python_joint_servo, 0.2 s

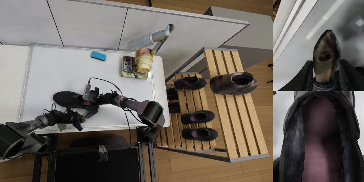R joints 53 106 -56 62 16 -83, 223 72 101, 14 60 -79, 98 -21 1, 74. L joints -38 85 -15 -84 21 -85, 119 106 57, 4 -52 -85, 82 50 -27, 26. Camera 2 7 1057, 27 -25 -93, -9 -97 24
right.servo_j([0.928, 1.856, -0.973, 1.079, 0.272, -1.446])
right.gripper.move(0.074)
left.servo_j([-0.670, 1.488, -0.256, -1.461, 0.373, -1.480])
left.gripper.move(0.026)

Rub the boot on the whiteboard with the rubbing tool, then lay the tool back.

right.servo_j([0.932, 1.865, -0.984, 1.028, 0.294, -1.411])
right.gripper.move(0.033)
left.servo_j([-0.664, 1.474, -0.248, -1.411, 0.363, -1.544])
left.gripper.move(0.000)
